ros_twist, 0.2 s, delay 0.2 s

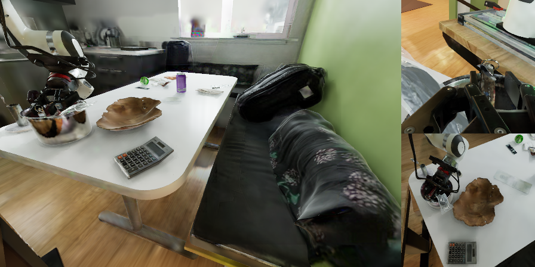R 306 141 117, -59 -75 -29, -79 60 5, 39. Camera 262 -508 314, 67 55 -50, 65 -76 3

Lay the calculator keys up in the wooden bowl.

twist: {linear: {x: 0.083, y: 0.091, z: 0.134}, angular: {x: 0.08, y: 0.01, z: 0.00}}
gripper: {position: 0.038}
